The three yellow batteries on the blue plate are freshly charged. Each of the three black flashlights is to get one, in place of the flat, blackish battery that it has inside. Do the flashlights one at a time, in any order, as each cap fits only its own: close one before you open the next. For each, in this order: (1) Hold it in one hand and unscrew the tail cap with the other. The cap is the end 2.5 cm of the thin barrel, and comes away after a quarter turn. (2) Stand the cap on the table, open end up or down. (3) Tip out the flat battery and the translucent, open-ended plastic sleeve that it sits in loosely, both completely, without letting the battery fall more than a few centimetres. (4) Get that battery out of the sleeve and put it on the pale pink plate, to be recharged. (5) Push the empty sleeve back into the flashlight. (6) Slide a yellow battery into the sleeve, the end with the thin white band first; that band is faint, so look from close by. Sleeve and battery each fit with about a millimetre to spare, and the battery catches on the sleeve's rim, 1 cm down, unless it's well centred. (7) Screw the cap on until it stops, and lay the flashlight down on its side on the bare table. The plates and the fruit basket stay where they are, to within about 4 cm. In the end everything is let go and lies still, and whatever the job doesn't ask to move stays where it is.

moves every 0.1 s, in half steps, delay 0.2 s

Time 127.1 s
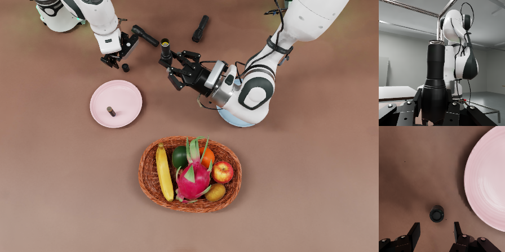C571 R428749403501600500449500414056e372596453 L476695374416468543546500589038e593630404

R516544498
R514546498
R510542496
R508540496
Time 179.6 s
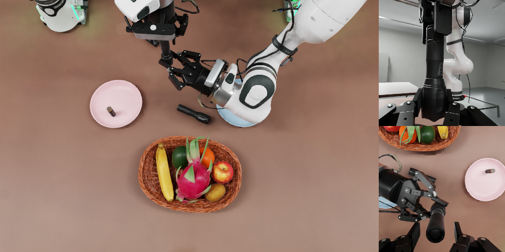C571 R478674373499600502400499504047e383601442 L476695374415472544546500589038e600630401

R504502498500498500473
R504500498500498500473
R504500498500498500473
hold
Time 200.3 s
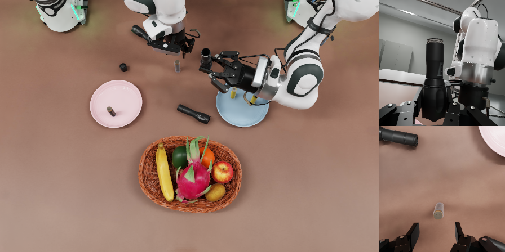C571 R482736402500600500403500524058e389604438 L506695368406476524529483594038e613615411

R510554494
R514552494
R516542496
R516538496
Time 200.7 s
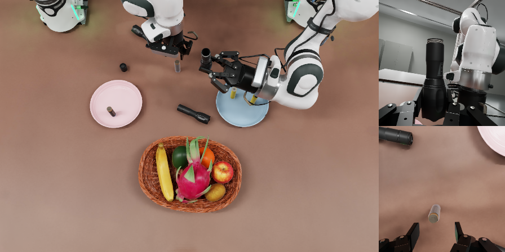C571 R481740402500600500403500524058e390605437 L506695368406476524529483594038e613615411

R518536496
R518538496
R518540496
R516538498
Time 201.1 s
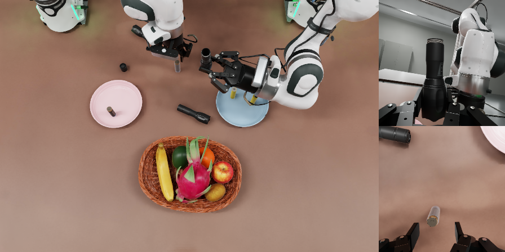C571 R481743402500600500403500524058e391606435 L506695368406476524529483594038e613615411

R516534498
R516528496
R516524496
R516520496
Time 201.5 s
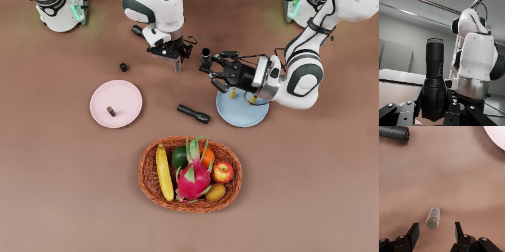C571 R481745402500600500403500524058e392607434 L506695368406476524529483594038e613615411

R516520496
R516520498
R514514498
R512508496
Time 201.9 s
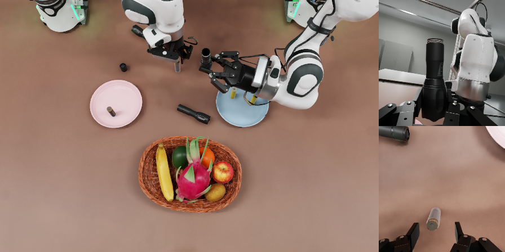C571 R481746402500600500403500524058e393608434 L506695368406476524529483594038e613615411

R508500494
R504496496
R500496498
R498496500
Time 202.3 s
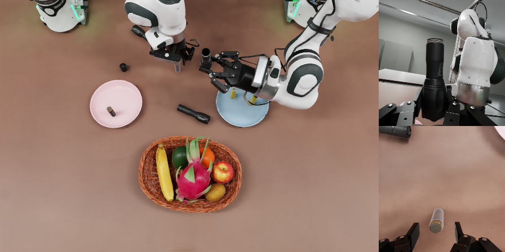C571 R483748402500600501403500524058e394609432 L506695368406476524529483594038e613615411

R496496502
R496498502
R496498502
R496498502
R496498502
R496496502
R496496502
R498496502
R498496500
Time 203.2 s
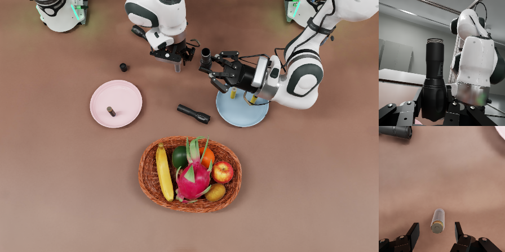C571 R483748402500600501403500524058e394609432 L505695368406476525529483594038e613615411

R498496500500500500460
R498496500500500500460
R498496500500500500460
R498496500500500500461
R498496500500500500478
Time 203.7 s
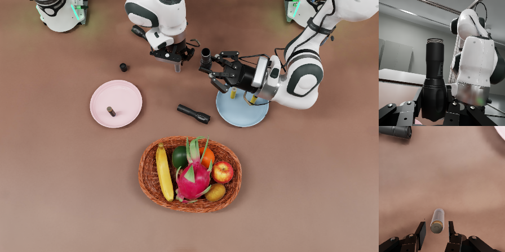C571 R483748402500600501403500524030e394609432 L505695368406476525529483594038e613615411

R498496500500500500479
R498500502500500500481
R498502502500500500482
R498502502500500500482
